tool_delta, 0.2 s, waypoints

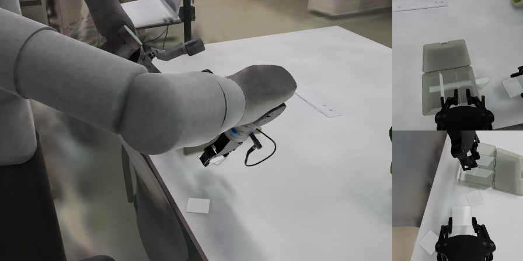R 46 543 803, -27 82 51, 83 -8 56, 48. L -18 526 956, 60 78 14, 25 -2 -97, 20. Camera 613, 0 51 86, 100 0 0

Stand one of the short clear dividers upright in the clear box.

R511505489492499493499 L500500500500500500501
